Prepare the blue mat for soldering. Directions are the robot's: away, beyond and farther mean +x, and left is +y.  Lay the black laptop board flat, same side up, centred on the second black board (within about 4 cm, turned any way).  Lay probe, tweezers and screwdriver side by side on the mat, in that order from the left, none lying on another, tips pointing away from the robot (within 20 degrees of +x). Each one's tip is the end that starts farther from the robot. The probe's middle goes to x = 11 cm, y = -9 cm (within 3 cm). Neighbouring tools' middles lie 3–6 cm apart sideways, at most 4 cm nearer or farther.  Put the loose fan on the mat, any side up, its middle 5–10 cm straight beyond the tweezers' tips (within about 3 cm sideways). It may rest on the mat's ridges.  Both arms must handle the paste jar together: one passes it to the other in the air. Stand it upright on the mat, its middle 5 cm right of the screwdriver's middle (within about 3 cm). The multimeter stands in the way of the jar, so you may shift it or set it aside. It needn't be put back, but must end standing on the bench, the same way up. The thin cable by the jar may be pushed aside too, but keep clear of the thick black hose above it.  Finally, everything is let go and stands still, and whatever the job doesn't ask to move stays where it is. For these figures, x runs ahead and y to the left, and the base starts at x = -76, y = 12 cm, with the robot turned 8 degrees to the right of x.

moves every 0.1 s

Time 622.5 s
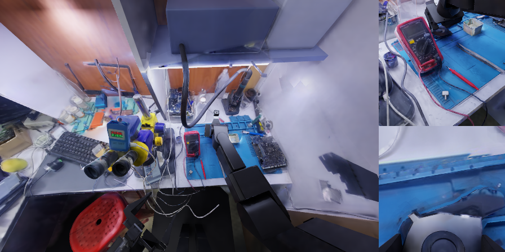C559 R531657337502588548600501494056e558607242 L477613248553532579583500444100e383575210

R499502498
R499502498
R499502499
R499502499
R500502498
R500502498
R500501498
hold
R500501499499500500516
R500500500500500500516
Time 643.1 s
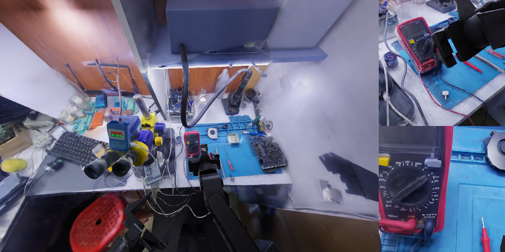C560 R518639291491566575599498514089e567604193 L485612243552532579583500445100e391573206

R467495501507500504513
R476496507504500502508
R483498509e494504517
R489496508e499504516
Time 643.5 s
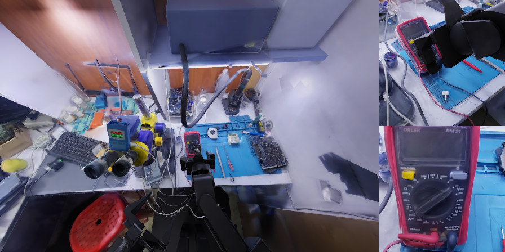C560 R512638294491562578599499512099e563605195 L485612243552532579583500445100e391573206

R489496504
R495500497
R495501496
R495500496
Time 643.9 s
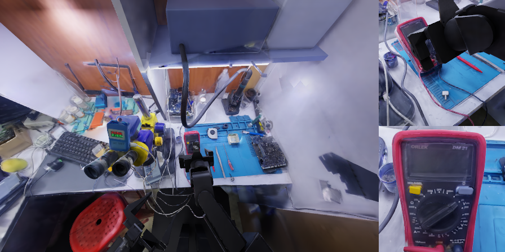C560 R511637295490561579599499513099e563605197 L485612243552532579583500445100e391573206

R495500496
R496500497
R498501497
R499500498
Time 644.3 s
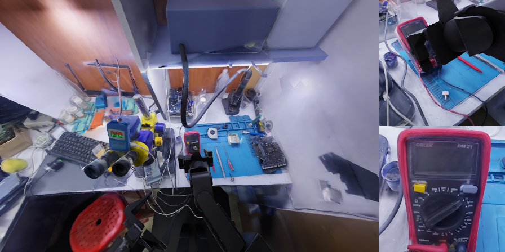C560 R510637294490561578599499513099e563605197 L485612243552532579583500445100e391573206

R499500498
hold
hold
R498506507500501501500
R498513515500502501500
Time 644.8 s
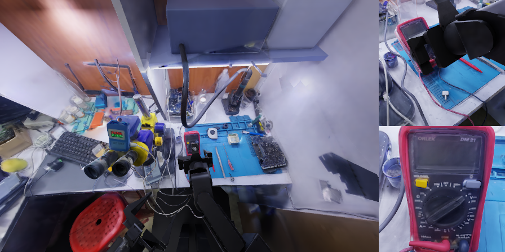C560 R509640294489562578599500514099e562606198 L485612243552532579583500445100e391573206

R499520522500503501500
R499516530501504501500
R499514527e498505531
R499513523e502504530
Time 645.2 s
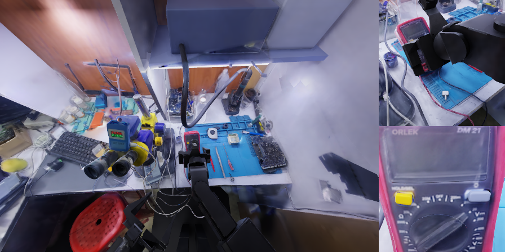C560 R509646302492562578600502509099e560607205 L485612243552532579583500445100e391573206

R497507518
R501507512
R502504506500501500460
R502499507501501500460
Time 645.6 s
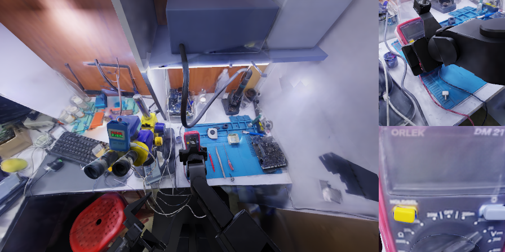C560 R508649304492562578600501510080e560608210 L485612243552532579583500445100e391573206

R501496507501500500460e504500508
R501496506501500500460e505500508
R501495507502500500460
R501496506501500500460
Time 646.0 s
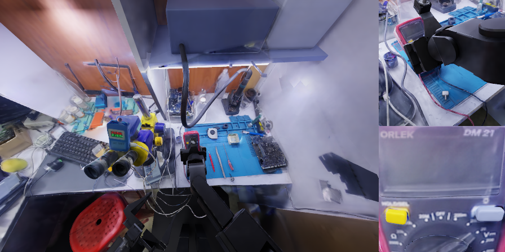C560 R508649305492563578600501509075e561608211 L485612243552532579583500445100e391573206

R502488502
R503480497
R502482497
R500487499503500501490
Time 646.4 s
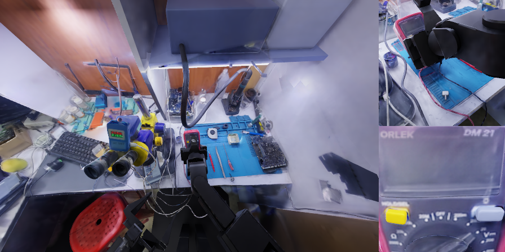C560 R509646305492563577600501509075e562608211 L485612243552532579583500445100e391573206

R499494498
R500495498
R500495498
R500495498
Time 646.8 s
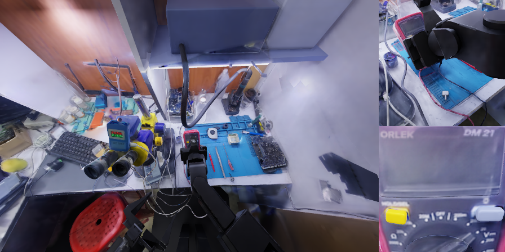C560 R509646304492563578600501510075e562608210 L485612243552532579583500445100e391573206

R500495499
R500496500
R501497500
hold
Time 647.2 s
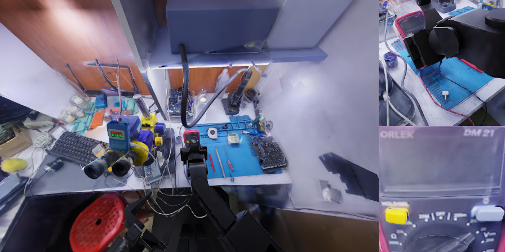C560 R509645304492562578600501509075e562608210 L485612243552532579583500445100e391573206

hold
hold
hold
R505497492
R511494485
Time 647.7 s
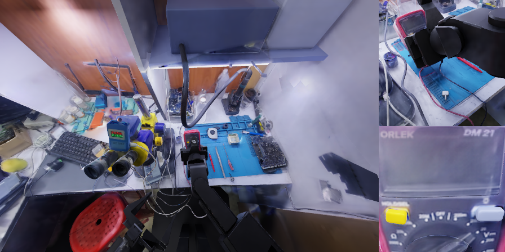C560 R510644303492562578600501509075e564607208 L485612243552532579583500445100e392574205

R523490471 L504507508499497501490
R532486464 L507513517497493501490
R545483466500503501490 L516523533496486501474
R553482472500505501490 L519531546495482503480
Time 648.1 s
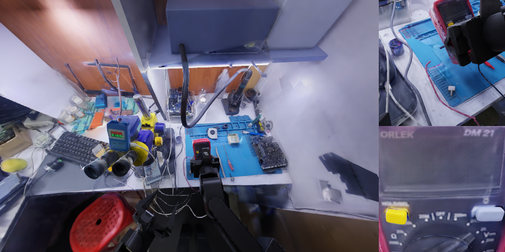C560 R523640288493563578600501508075e575603195 L488619250541540582590499456072e400582204

R554483481501506501490 L525535553495479503468
R553485486501506500490 L524538554494478503480
R543489489500505500490 L522538557496479502478
R537490491501504500490 L519537559497480502491
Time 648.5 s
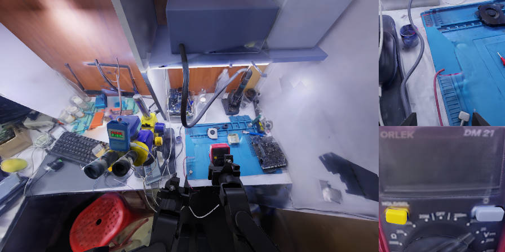C560 R540636282498562578600501502075e587597185 L498633270514549586599498485037e425599208

R528492494501503500490 L514536562498481503495
R522495495 L513535563500482502500
R512497499 L511532563501484503500
R508499501 L510533561499485503500
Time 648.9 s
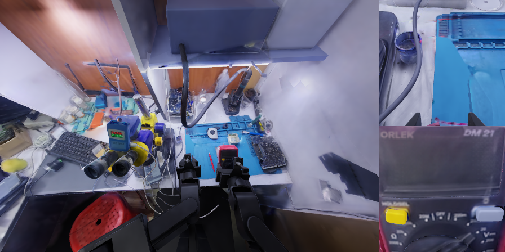C560 R546634279499562579600501501075e592594182 L504646294493550587600498509034e447607218

R505500501 L499526552499484502500
R505500501e497499496 L487519543500482502500
R504500501e496499497 L480513524499483502510
R504501501 L480509513498484502510
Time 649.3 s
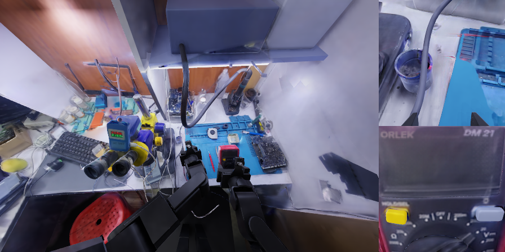C560 R547634279499562579600500501075e592594182 L500652307472549583595500532041e461608225

L485503507499486500512
L487501506499487500507
L490500506500490500507e509499510
L492501506500492500500e505499511
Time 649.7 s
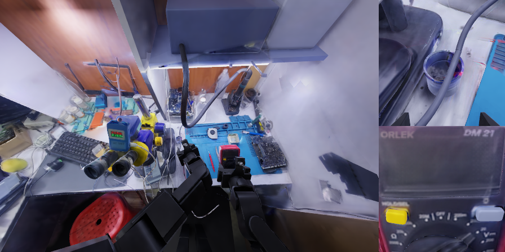C560 R548634280500562579600500500075e592594182 L495653308459550576588500547051e466608226

L495498506501497501500
L500498504
L501499502
L501499503
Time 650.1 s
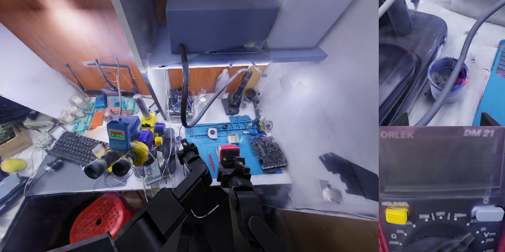C560 R548634280500562579600501500075e592594182 L494653309458550576587500548052e467608227

L501499503
L501499502
L501499503
L501499503
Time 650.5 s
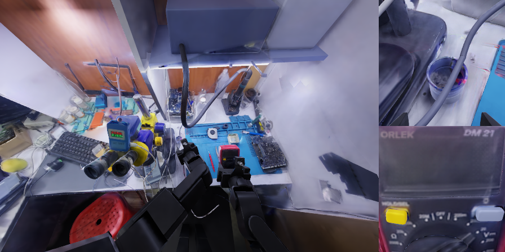C560 R548634280500562579600500500075e592594182 L494653309458550576587500549052e467608227

L500499502
hold
hold
hold
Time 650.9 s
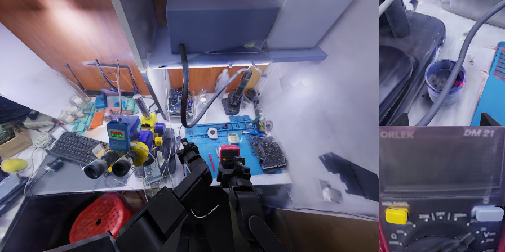C560 R548634280500562579600500500075e592594182 L494653310458550576587500549052e467608227

hold
hold
hold
L496500508
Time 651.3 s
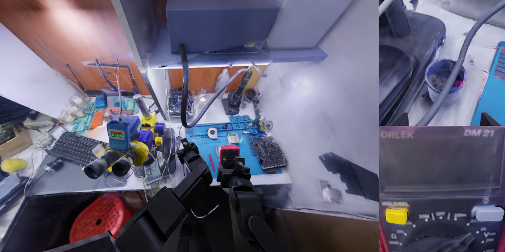C560 R548634280500562579600500500075e592594182 L494653310458550576587500549052e467608228

L492501517500501500500
L489499522
L486498520
L485501513
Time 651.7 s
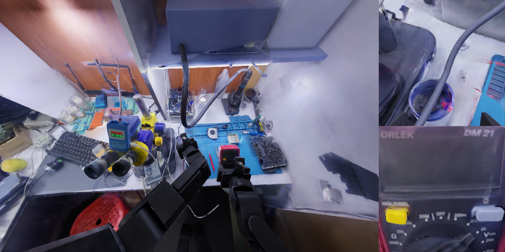C560 R548634280500562579600500500075e592594182 L494653316459550576588498548052e466607233

L486501511500501502500e486498514
L489501509500501502492e488498513
L490498508501501503492
L494500504501500502494
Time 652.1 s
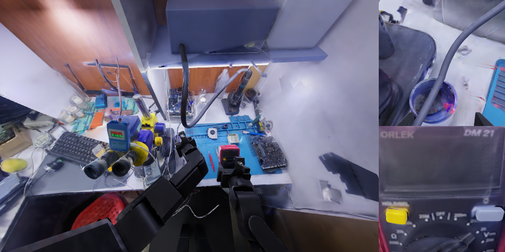C560 R548634280500562579600500500075e592594182 L492654319460551576588499547044e464607236

L497500504
L497502504
L497504504
L496507503
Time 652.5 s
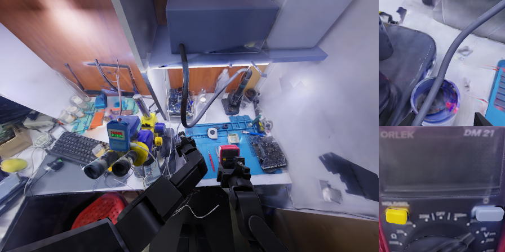C560 R548634280500562579600500500075e592594182 L492655319460550577588499547043e464607236

L496508502e498498507
L496508501e497498507
L498503503501501503500
L497502501
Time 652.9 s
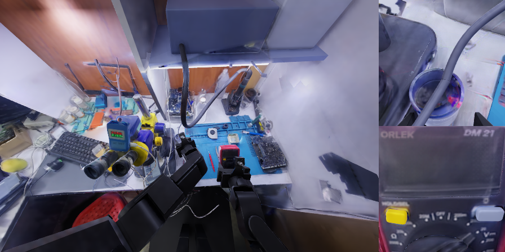C560 R548634280500562579600500500075e592594182 L492658319459550576588499548043e465607238

L498501501
L498499501
L498498502
L498498502
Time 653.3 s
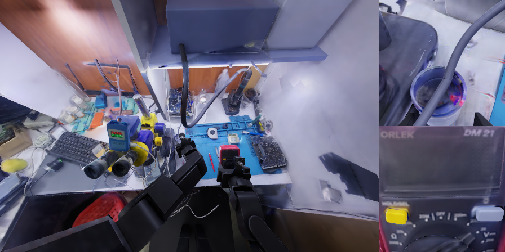C560 R548634280500562579600500500075e592594182 L491659319459550576588500548043e465607238

L498498502
L499498501
L500498501
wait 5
L499499501500500500495
L499499500500500500495
L499499500500500500490
L500500500500500500490
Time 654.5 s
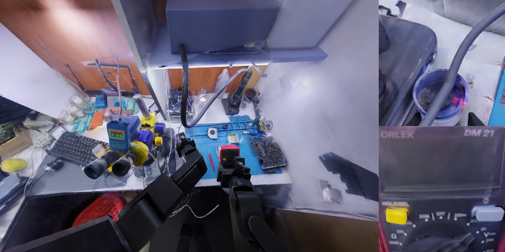C560 R548634280500562579600500500075e592594182 L491658320459550576588500548031e465607238

L500500500500501500490
L500500500500500500490
L499499500500500500495
L500500499499500499495
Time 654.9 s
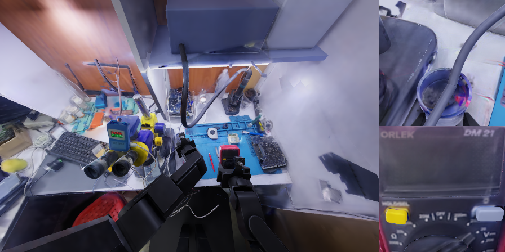C560 R548634280500562579600500500075e592594182 L491658320459550576588500547027e464607238

L502494496500500500495
L504490493500500500505
L505491494
L505495496
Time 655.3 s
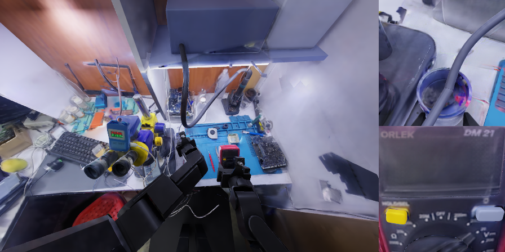C560 R548634280500562579600500500075e592594182 L492656320459549577588500547027e464606238

L502499495
L501500495
L502500495
L502500495
L502501495
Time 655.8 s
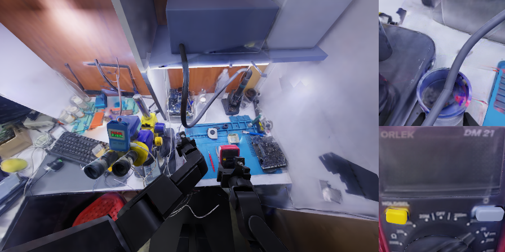C560 R548634280500562579600500500075e592594182 L492655319459549577588500547027e464607238

L502501495
L501501497
hold
hold
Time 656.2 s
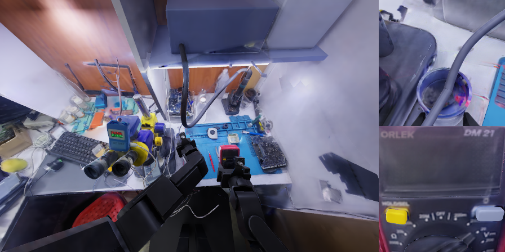C560 R548634280500562579600500500075e592594182 L492656319459549577588500547027e464607237

hold
L504502498
L508504498
L507508498
L507511497
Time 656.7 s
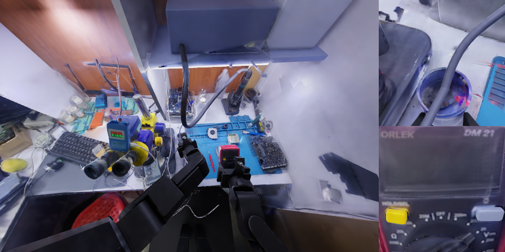C560 R548634280500562579600500500075e592594182 L494656319459548578588499547027e465607237

L502509497498499500522
L500507497498499500522e500499504
L501505498498499499515e499499504
L500502501
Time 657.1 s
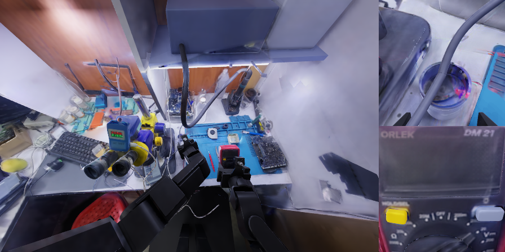C560 R548634280500562579600500500075e592594182 L495658317459550577588498548048e466607237

L499500503
L499500503
L499502501
hold
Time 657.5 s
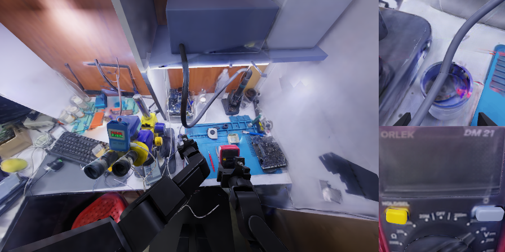C560 R548634280500562579600500500075e592594182 L494658317459550577588499548048e466607237

hold
L500499502
L500498503
L500498503
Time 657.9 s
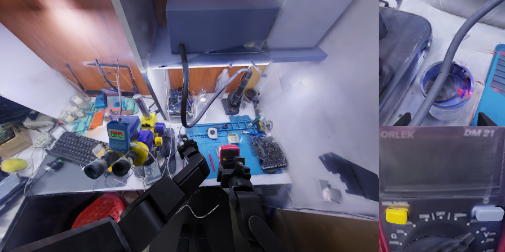C560 R548634280500562579600500500075e592594182 L494658317459550576588499548048e466607237

L500498502
hold
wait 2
L499500504
L497500509
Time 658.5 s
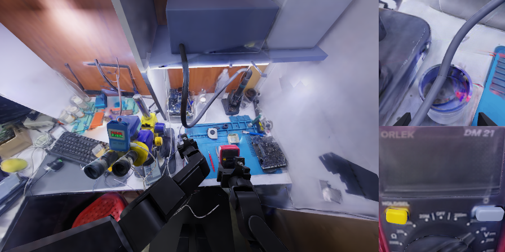C560 R548634280500562579600500500075e592594182 L494658318459550576588499548048e466606238

L495499511
L494498511
L492500510
L490500510e491497513
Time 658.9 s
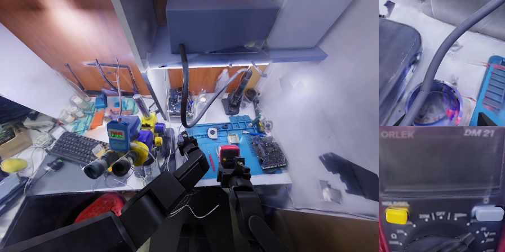C560 R548634280500562579600500500075e592594182 L494659322460551576588498548048e466606241

L490500507e491497510
L493496506501501503500
L497498501
L497498501
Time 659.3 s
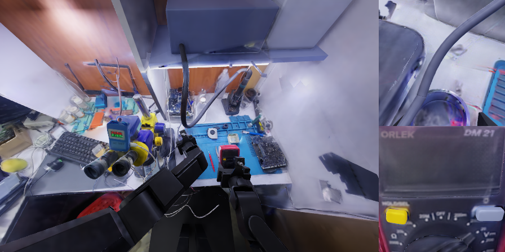C560 R548634280500562579600500500075e592594182 L493659323459551576588499548048e464605244

L497498501
L497498501
L497498501
L498499501
L498499501
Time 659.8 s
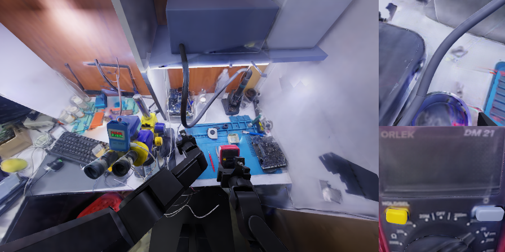C560 R548634280500562579600500500075e592594182 L492658323459550576588499548048e464605244

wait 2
L499499500501500501495
L499499501501500500495
L500500500500500500490
L500500499500500500490
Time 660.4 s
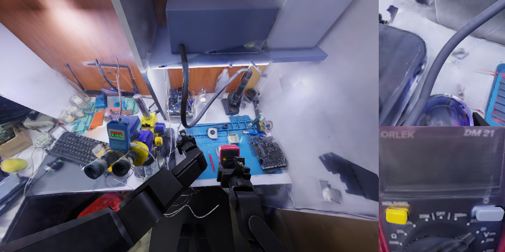C560 R548634280500562579600500500075e592594182 L492658323459550576588500548038e464605244

L501500500500500500490
L501500499500500500490
L501500499500500500495
L501500499499500500495
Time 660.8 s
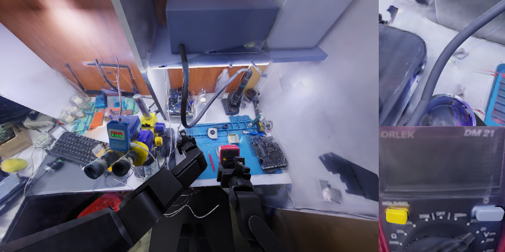C560 R548634280500562579600500500075e592594182 L492658323459550576588500548036e464605244

L503495496499500500495
L505490493500500500505
L505491494
L504493497
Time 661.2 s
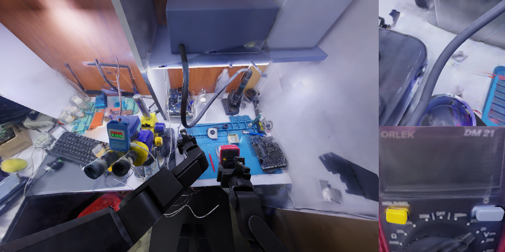C560 R548634280500562579600500500075e592594182 L492656323458550576588501548036e464605244

L502497496
L502498496
L502498496
L502498496
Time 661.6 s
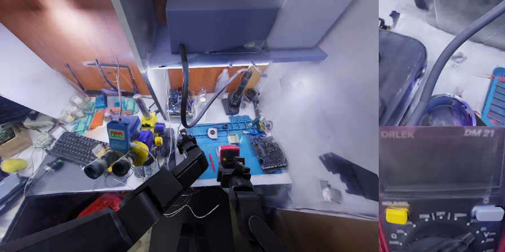C560 R548634280500562579600500500075e592594182 L493656323458549576588500548036e464605244

L502499496
L502500497
hold
hold
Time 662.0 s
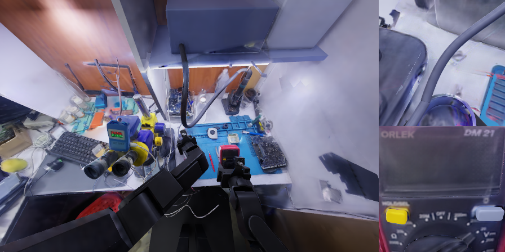C560 R548634280500562579600500500075e592594182 L493656322459550576588500548036e464605243

hold
hold
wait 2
L506498494500504500500
L511497488500508500500
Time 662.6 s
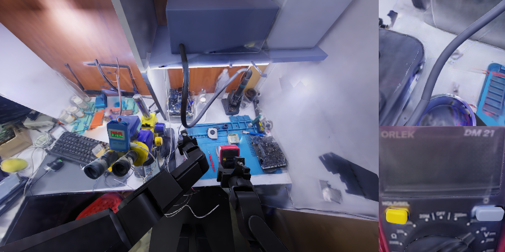C560 R548634280500562579600500500075e592594182 L495655321461549578589500545036e462606242

L516496481500513500500
L519495477500516500500
L522488470500518499500
L522483464500519499500
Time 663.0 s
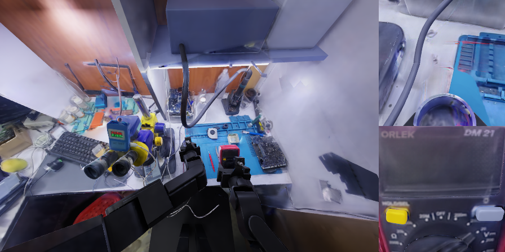C560 R548634280500562579600500500075e592594182 L501652311478549584597501524036e453606239

L512476456500518498500
L501472451500515498500
R491501503 L491472446500517498500
R481503507500499500490 L489475444500520498500e444487475
